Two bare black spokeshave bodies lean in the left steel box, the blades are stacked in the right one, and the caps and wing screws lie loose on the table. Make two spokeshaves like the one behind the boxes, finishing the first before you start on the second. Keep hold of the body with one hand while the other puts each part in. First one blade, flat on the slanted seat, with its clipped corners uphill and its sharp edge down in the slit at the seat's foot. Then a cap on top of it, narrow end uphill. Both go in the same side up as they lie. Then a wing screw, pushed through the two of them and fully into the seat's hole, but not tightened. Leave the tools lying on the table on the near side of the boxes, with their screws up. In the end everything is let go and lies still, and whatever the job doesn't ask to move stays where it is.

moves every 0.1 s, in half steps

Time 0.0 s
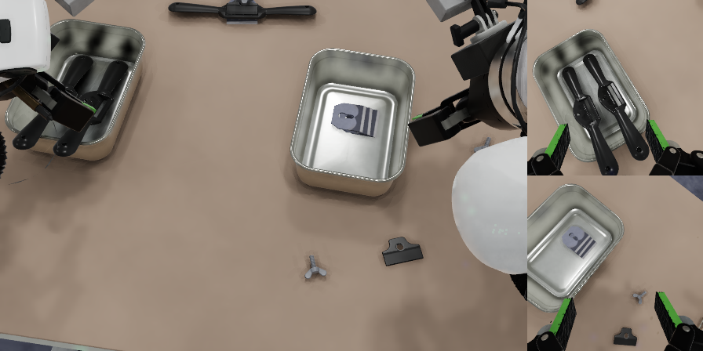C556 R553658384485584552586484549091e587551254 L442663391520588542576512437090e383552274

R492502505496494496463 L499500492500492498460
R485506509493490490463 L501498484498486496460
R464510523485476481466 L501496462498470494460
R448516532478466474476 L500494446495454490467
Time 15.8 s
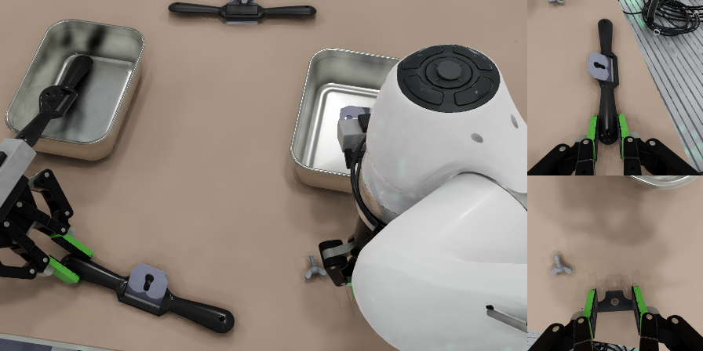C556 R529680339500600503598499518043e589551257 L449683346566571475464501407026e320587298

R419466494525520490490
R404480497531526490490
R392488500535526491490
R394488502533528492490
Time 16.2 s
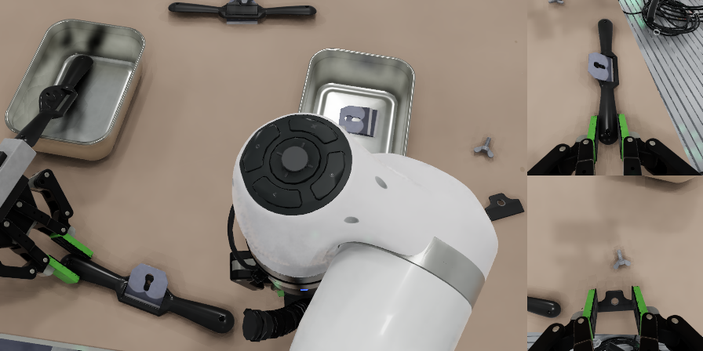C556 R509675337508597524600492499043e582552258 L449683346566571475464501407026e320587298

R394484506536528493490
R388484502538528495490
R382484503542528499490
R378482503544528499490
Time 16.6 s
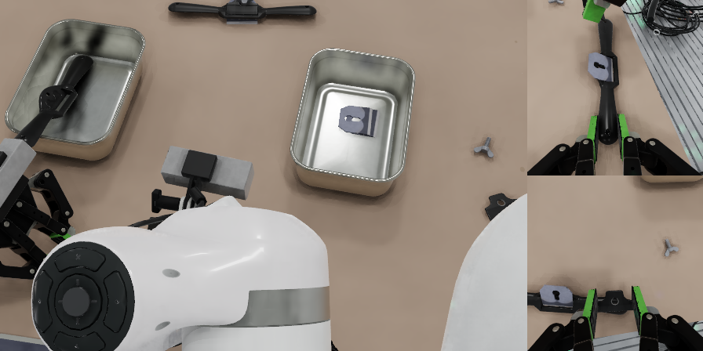C556 R485672336517587547597494476043e569555267 L449683346566571475464501407026e320587298

R390484504538522499490
R408488505532518500490
R447504514520512503490
R469520514514508501490
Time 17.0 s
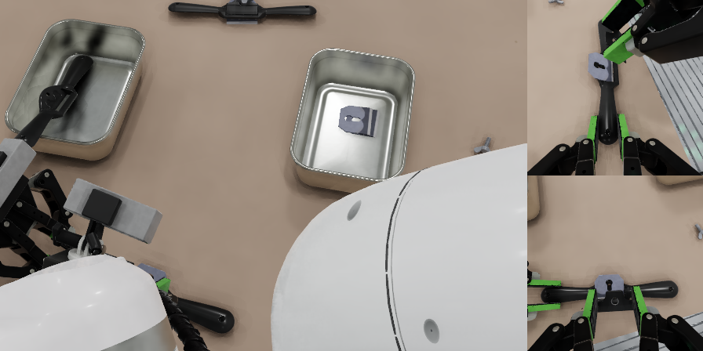C556 R469673337523576560593500464043e555561276 L449683346566571475464501407026e320587298

R491528519506504502490
R497526516
R499512508
R500500504
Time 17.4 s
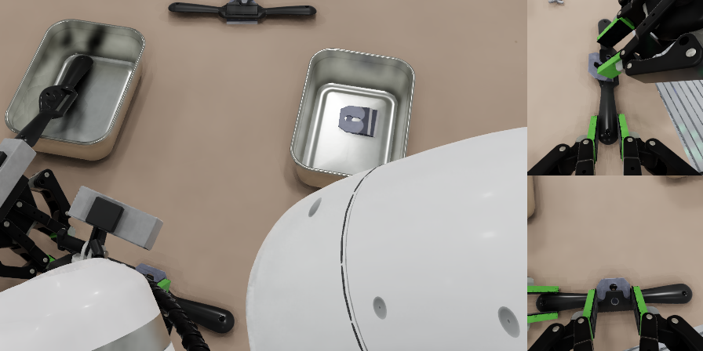C556 R469677339524576561593500463043e552563278 L449683346566571475464501407026e320587298

R498494502
R500494504
R500496504
R500496502
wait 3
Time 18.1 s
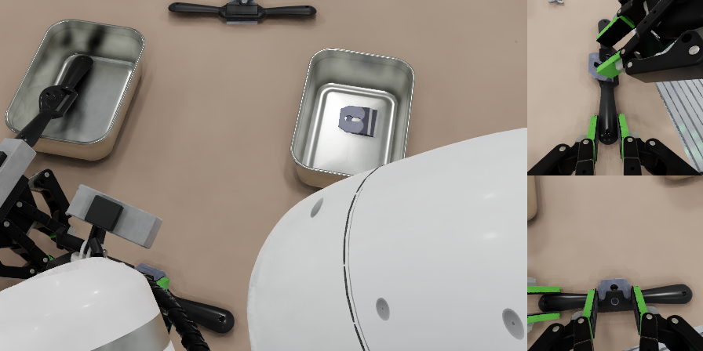C556 R469677339524575561593501463043e552563278 L449683346566571475464501407026e320587298

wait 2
R500506504
R503512508500500498490
R503516510
R501516510
R499510508
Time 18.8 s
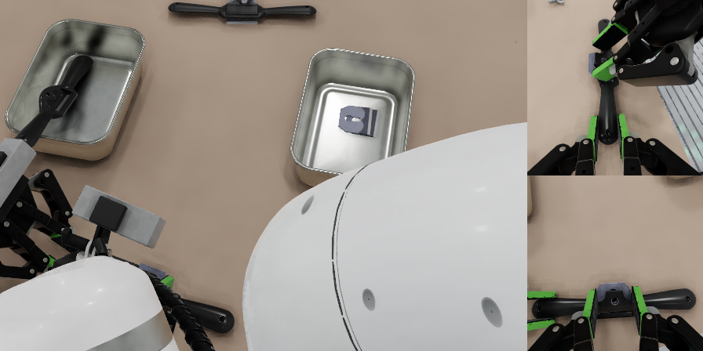C556 R469679341524575562593500463043e551564279 L449683346566571475464501407026e320587298

R498508506
R498508504
R498508504
R498506504
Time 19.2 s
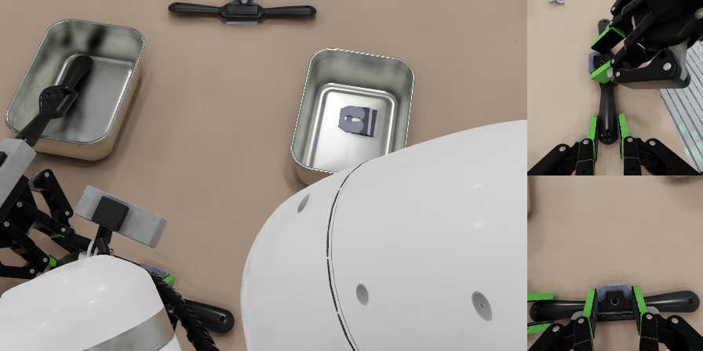C556 R470680341524575562593500463043e551564280 L449683346566571475464501407026e320587298

hold
hold
hold
R500502500500500500514
R500502500500500500510
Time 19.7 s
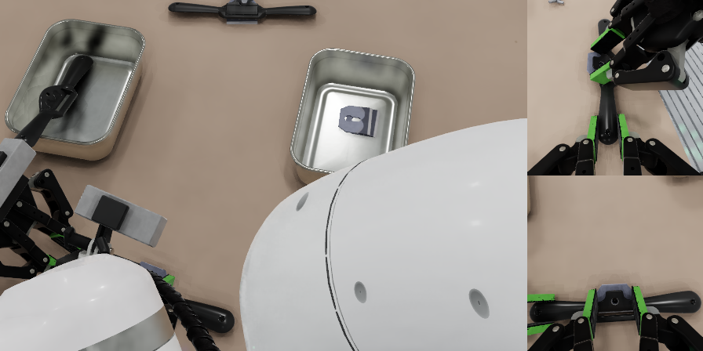C556 R469681341524575562593500463047e551564280 L449683346566571475464501407026e320587298

R498486494500500500510
R495470490
R513452491493488490483
R532448496487478483483
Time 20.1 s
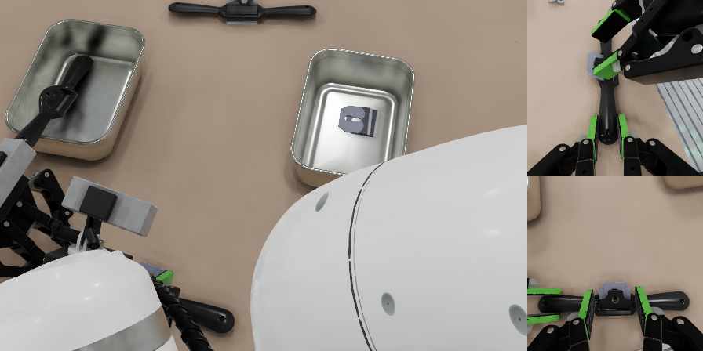C556 R470674341524575561595495469046e554562277 L449683346566571475464501407026e320587298

R563466515476462476485
R582488530468448468495
R591500538466442468500
R585496536468442470500
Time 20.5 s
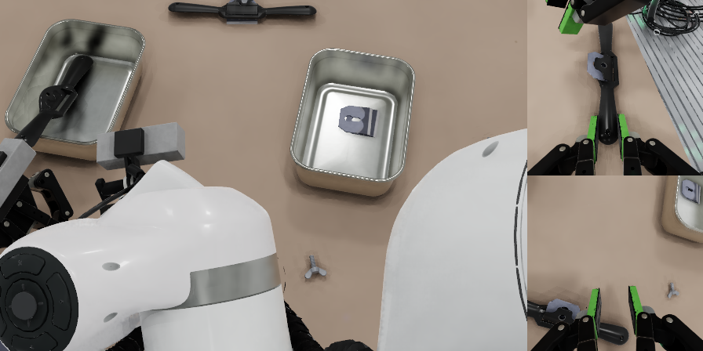C556 R484671347521582554596472505036e565556272 L449683346566571475464501407026e320587298

R580492528472444472500
R580494528472444474500
R576496529472444478500
R576496531472444480500
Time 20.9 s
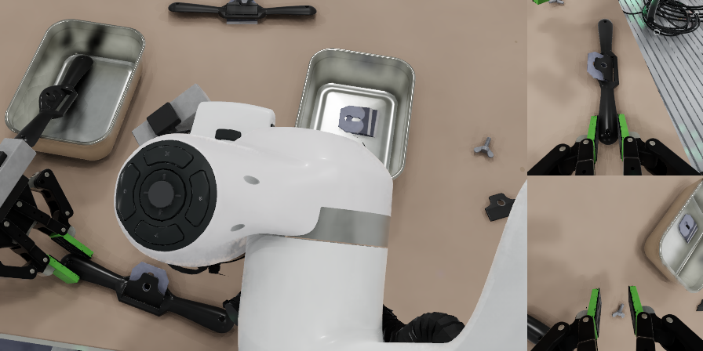C556 R500670354517588545577460550036e574553267 L449683346566571475464501407026e320587298

R574494529475446482500
R570494527477446482500
R570494527477444484500
R570496527477444486500
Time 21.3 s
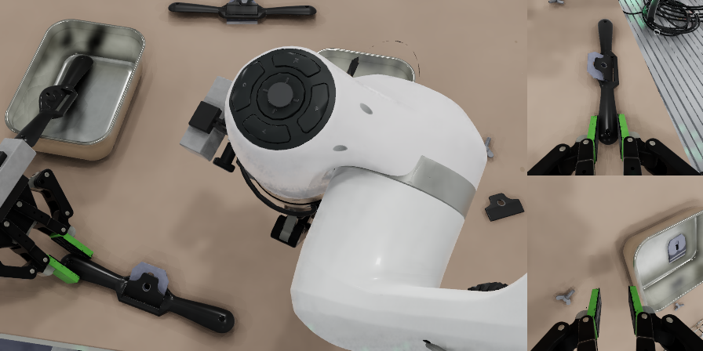C556 R515669361514592535543462582036e579552263 L449683346566571475464501407026e320587298

R572494529477444488500
R570494529477444490500
R568494529479442491500
R570494529479442491500
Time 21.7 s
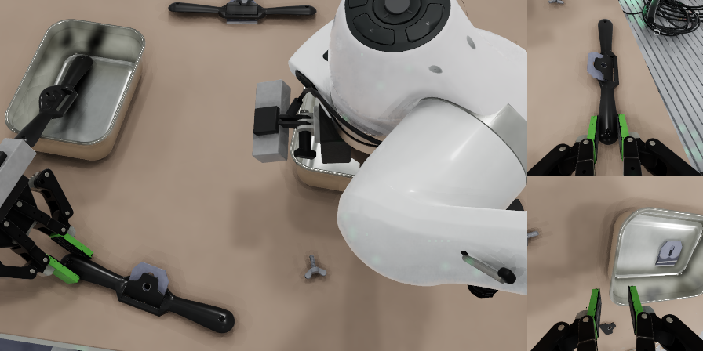C556 R533668369510596525494476597036e583552263 L449683346566571475464501407026e320587298

R570494529479442493500
R568492529480440495500
R570494531480438497500
R570496531480438497500
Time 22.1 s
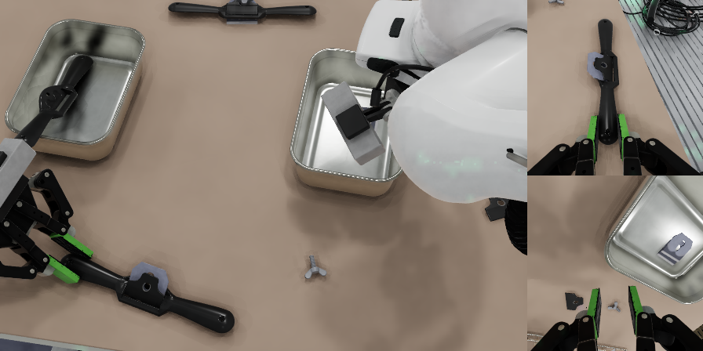C556 R548667375506599514450491586036e586552266 L449683346566571475464501407026e320587298

R571496535482436499500
R571496535482436501500
R566508531484442503500
R558520528486448503500
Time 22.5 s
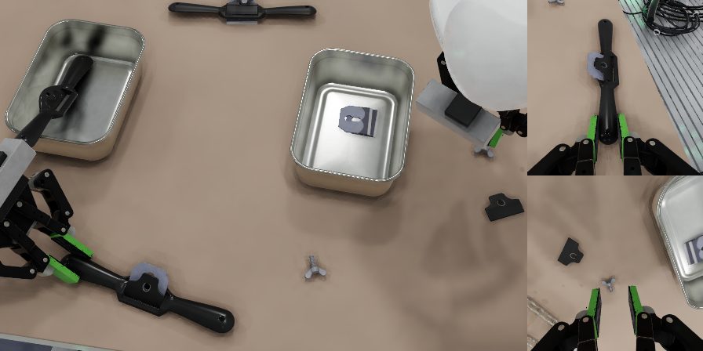C556 R563668382502600504417499556036e586553272 L449683346566571475464501407026e320587298

R535538519490464505500
R523548512492478505500
R506546506496488502500
R500540502
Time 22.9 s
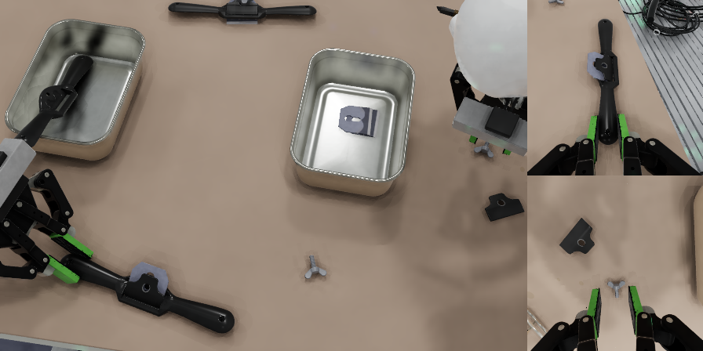C556 R568677384501600499410501543036e584555280 L449683346566571475464501407026e320587298

R496518500
R496504498
R498496498
R498498498
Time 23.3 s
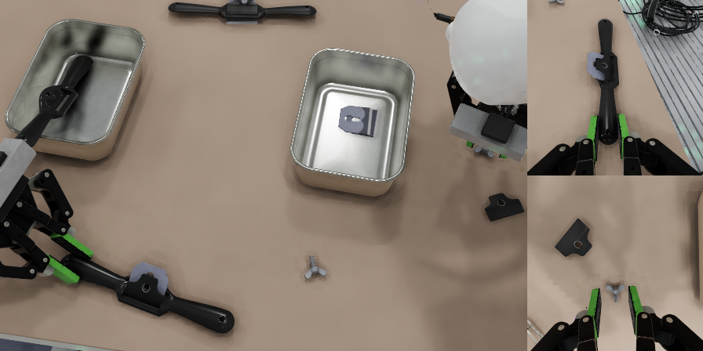C556 R568679384500600500409501543036e583555281 L449683346566571475464501407026e320587298

hold
hold
hold
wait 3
R500510500
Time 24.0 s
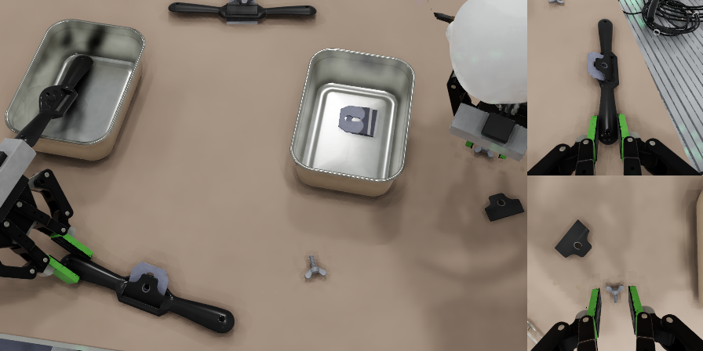C556 R568679384500600499409500542036e583556281 L449683346566571475464501407026e320587298

R498520500
R498530502
R498532502
R498522502
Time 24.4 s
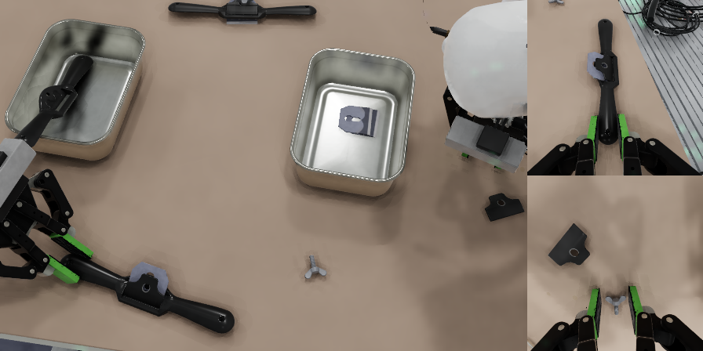C556 R568684384500600499409500543036e582556283 L449683346566571475464501407026e320587298

R498514502
R498506502
R500506502
R500504502502500500472
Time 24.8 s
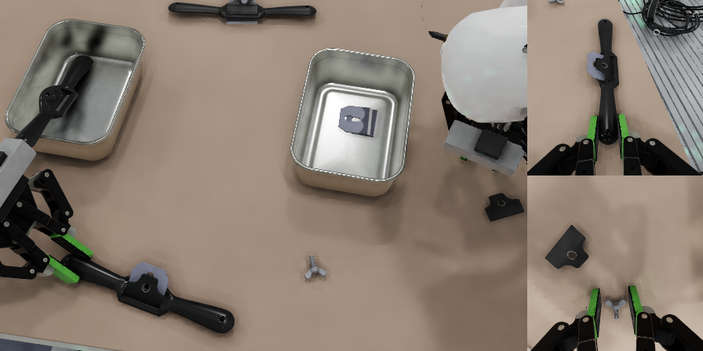C556 R568685384500600499409500542036e582557284 L449683346566571475464501407026e320587298

R500504502502500500472
R500506502500500500474
R502502498500500500484
R502502498500500500484
R502502498500500500484
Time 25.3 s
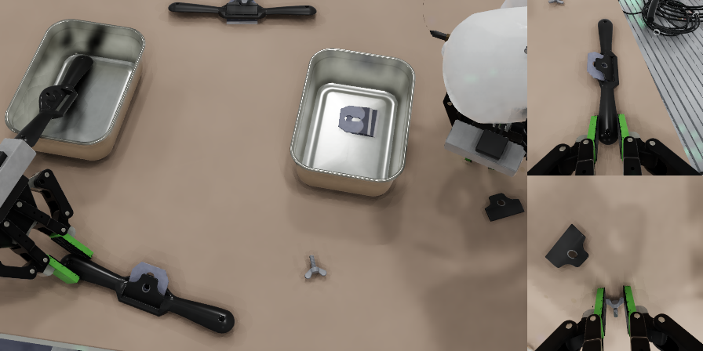C556 R568685384500600500409500542024e582556283 L449683346566571475464501407026e320587298

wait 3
R500486500
R500470500
R492442497498500500490
R485428491496500500490
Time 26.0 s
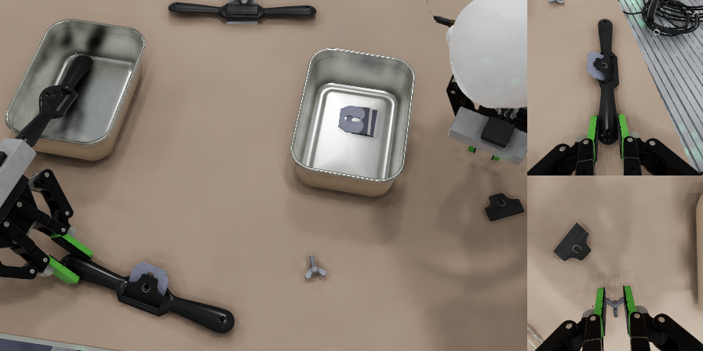C556 R567679384499600500409499542024e584555280 L449683346566571475464501407026e320587298

R465432482490500503490
R450446476486500503490
R415466460478500508490
R392478448473498510490
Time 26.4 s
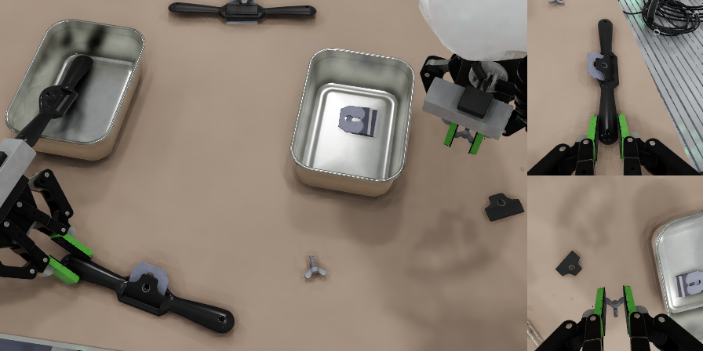C556 R557668378496599490409500542024e584554276 L449683346566571475464501407026e320587298

R377490441469498512490
R378494443469498512490
R375494441467498514490
R375490439467498512490
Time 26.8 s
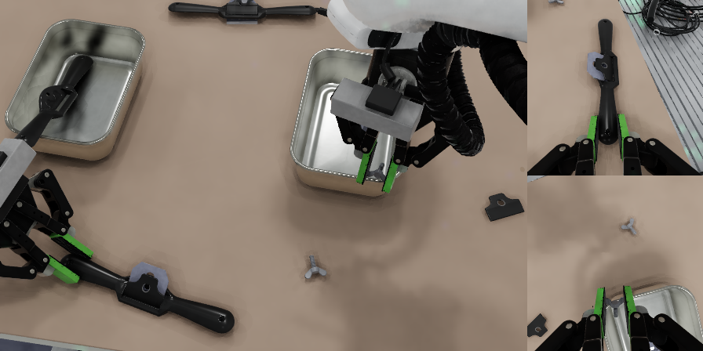C556 R530666364486593467408501540024e578556282 L449683346566571475464501407026e320587298

R375490441469500512490
R373492441469500512490
R373492441469498514490
R375490441467498514490
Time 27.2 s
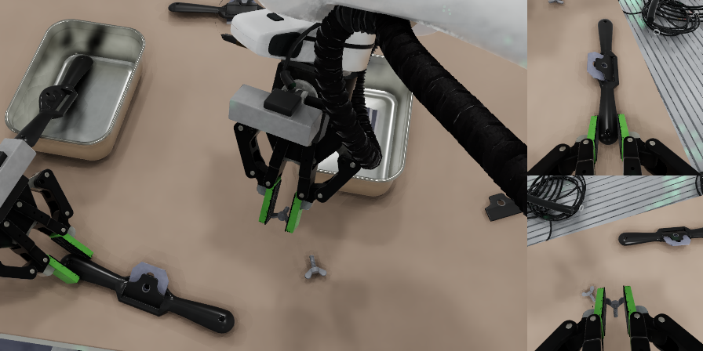C556 R500665348477579443407500538024e569562290 L449683346566571475464501407026e320587298

R375490441467498512490
R375490441469498512490
R382494446471500512490
R392496450473500512490
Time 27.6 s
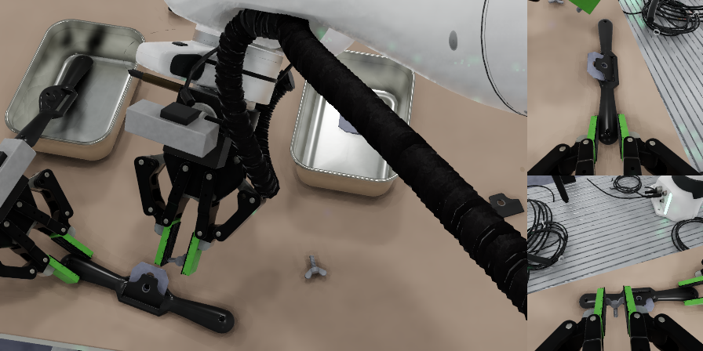C556 R475663335471562427407499537024e561569299 L449683346566571475464501407026e320587298

R426510469481500509490
R449522484488498505490
R476534496492500503490
R484538501
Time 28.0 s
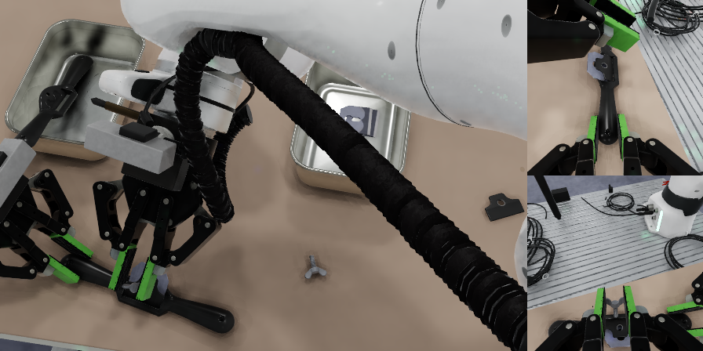C556 R466669332469554422407499537024e556576304 L449683346566571475464501407026e320587298

R494538506
R497532508
R498516504
R500504502
